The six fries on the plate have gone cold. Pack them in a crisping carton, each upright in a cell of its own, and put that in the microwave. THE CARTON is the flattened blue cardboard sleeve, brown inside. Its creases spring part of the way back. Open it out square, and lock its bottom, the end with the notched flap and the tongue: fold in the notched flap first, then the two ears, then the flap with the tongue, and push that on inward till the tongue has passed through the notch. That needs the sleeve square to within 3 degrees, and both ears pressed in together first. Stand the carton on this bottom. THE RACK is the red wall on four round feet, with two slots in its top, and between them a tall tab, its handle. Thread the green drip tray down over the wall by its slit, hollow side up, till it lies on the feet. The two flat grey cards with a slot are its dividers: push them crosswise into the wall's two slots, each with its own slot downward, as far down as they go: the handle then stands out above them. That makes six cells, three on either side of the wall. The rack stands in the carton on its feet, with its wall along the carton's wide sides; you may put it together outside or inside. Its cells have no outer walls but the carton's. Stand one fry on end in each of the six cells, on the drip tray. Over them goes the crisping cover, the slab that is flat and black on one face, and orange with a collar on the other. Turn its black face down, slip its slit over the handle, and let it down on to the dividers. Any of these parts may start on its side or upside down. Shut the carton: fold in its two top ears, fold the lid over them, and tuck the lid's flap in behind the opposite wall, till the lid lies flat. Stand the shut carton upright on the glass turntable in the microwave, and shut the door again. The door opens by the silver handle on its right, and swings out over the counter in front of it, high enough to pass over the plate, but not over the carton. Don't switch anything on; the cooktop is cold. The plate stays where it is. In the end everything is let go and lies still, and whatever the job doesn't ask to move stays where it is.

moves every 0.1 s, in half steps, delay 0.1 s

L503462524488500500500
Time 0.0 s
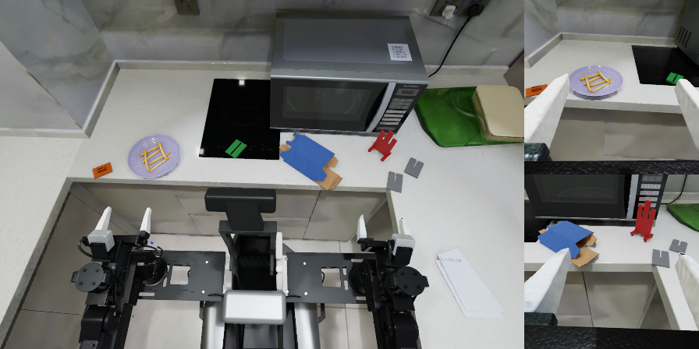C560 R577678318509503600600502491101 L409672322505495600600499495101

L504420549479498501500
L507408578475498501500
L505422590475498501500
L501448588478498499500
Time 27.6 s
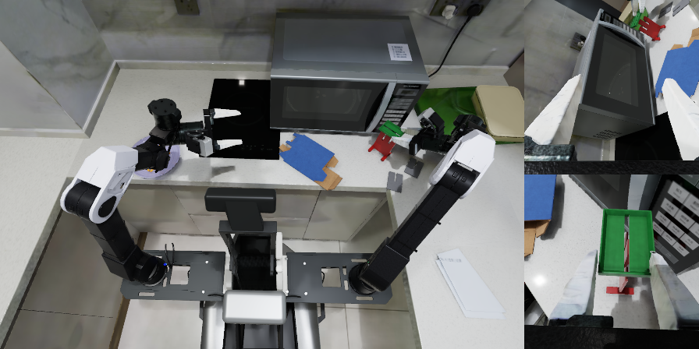C560 R609689396439546564573501569050 L481651372597512519498588453077

R503504501
hold
hold
R502506499
R503512498501498502490
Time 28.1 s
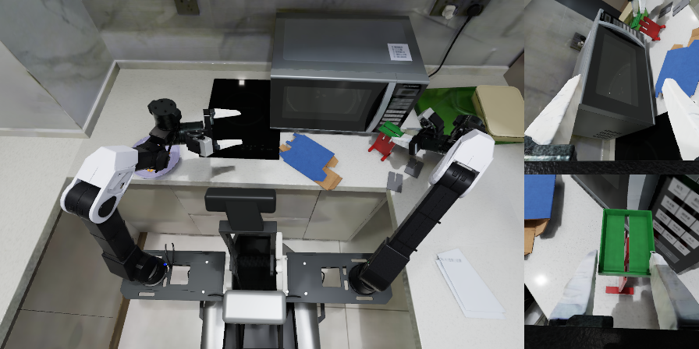C560 R610690396439546564573501569050 L481651372597512519498588453077

R503512498
R504514500
R504520500
R503524498
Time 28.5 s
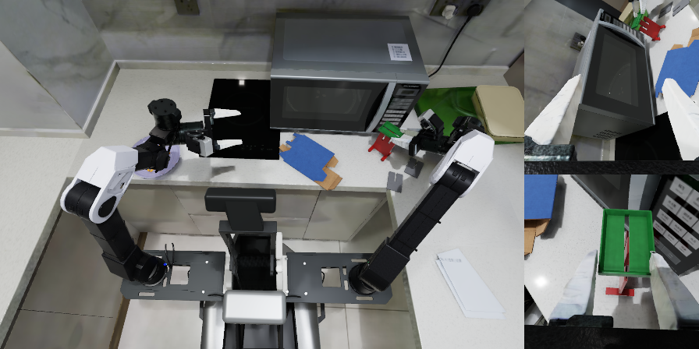C560 R610690396437544564572501570050 L481651372597512519498588453077

R501524497
R500524496
R501524495494502501490
R502524496494502501490
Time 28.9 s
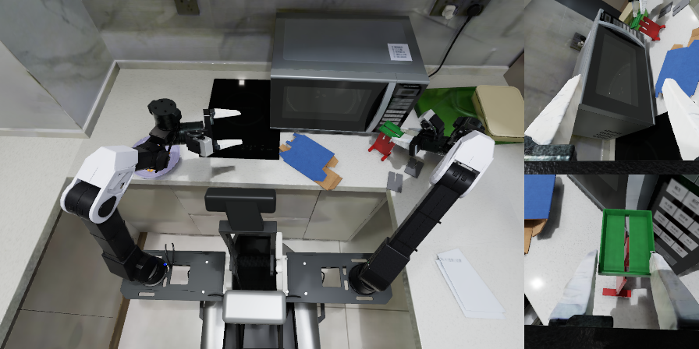C560 R610690396437543565572499570050 L481651372597512519498588453077

R501524495493500500490
R501524495493500500490
R503522498493502500490
R503522498493502500490
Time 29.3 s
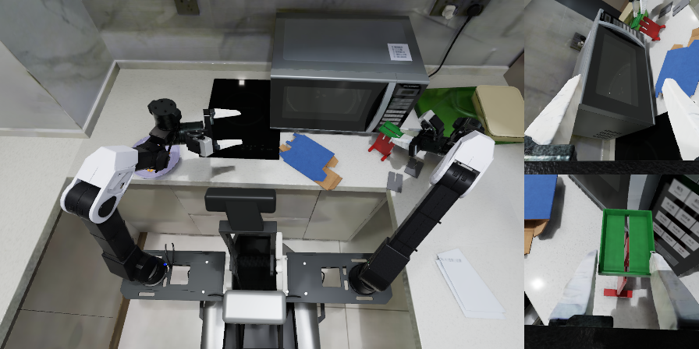C560 R610691396437542565572499570050 L481651372597512519498588453077

R502522499493500500490
R502522496493500500490
R503522498493502500490
R503522498493502500490
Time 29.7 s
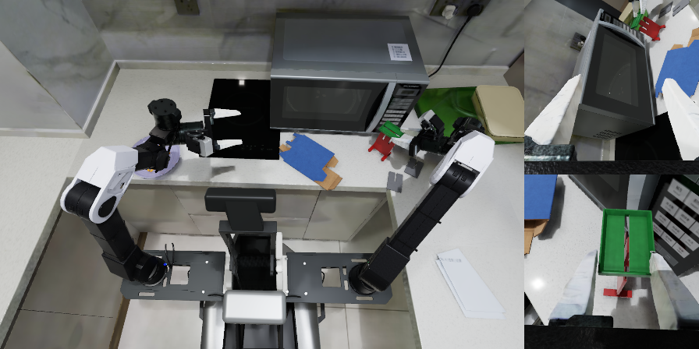C560 R610691396437542565572499570050 L481651372597512519498588453077

R501522497495502499490
R502522496493502500490
R501522495493500500490
R501522495491500501490
